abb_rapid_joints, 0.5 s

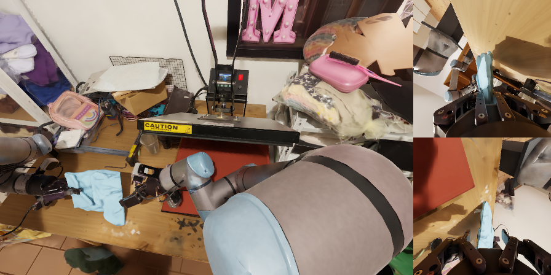R joints 125 -56 116 -184 -37 -10, 299 323 113, -18 85 -50, -81 16 56, 79. L joints 133 -49 96 -49 -137 149, 310 511 113, 0 -100 -2, 87 1 -50, 20. Camera 73 1 752, 61 11 -78, 11 -99 -5
T_ROB_R: MoveAbsJ [124.8,-55.6,116.4,-183.8,-37.1,-9.5], vmax, fine, tool0;
T_ROB_R: g_MoveTo 79.5;
T_ROB_L: MoveAbsJ [133.0,-49.3,96.3,-49.4,-136.9,148.8], vmax, fine, tool0;
T_ROB_L: g_MoveTo 20.1;

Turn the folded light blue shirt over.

T_ROB_R: MoveAbsJ [123.5,-54.3,114.6,-179.7,-33.4,-13.6], vmax, fine, tool0;
T_ROB_R: g_MoveTo 80.3;
T_ROB_L: g_MoveTo 0.2;
